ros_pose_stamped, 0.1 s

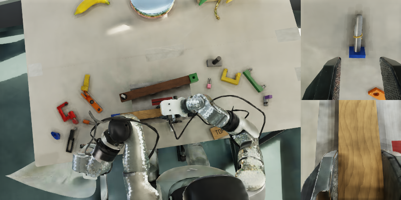R 244 59 81, -3 77 -64, 100 3 -1, 30. L 143 294 68, 19 -4 -98, 20 98 0, 30. Camera 176 101 833, 16 -2 -99, -10 -99 0
right_pose: {position: {x: 0.2444, y: 0.0586, z: 0.0809}, orientation: {x: -0.630, y: -0.649, z: -0.294, w: 0.309}}
right_gripper: {position: 0.0299}
left_pose: {position: {x: 0.1431, y: 0.2944, z: 0.0676}, orientation: {x: 0.102, y: 0.990, z: -0.009, w: 0.098}}
left_gripper: {position: 0.0299}

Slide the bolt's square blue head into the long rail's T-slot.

right_pose: {position: {x: 0.2444, y: 0.0587, z: 0.0810}, orientation: {x: -0.630, y: -0.649, z: -0.294, w: 0.309}}
right_gripper: {position: 0.0000}
left_pose: {position: {x: 0.1393, y: 0.2936, z: 0.0595}, orientation: {x: 0.109, y: 0.985, z: -0.015, w: 0.130}}
left_gripper: {position: 0.0314}
